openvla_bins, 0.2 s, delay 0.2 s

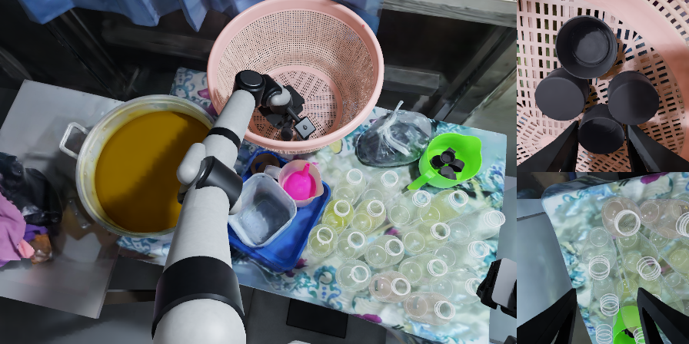R 380 200 576, 5 36 93, -89 -40 21, 48. L 72 -137 980, 18 32 93, -78 62 -7, 38. Camera 919, -10 -31 -95

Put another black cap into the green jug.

128 128 128 128 128 128 140 128 127 128 128 128 127 65
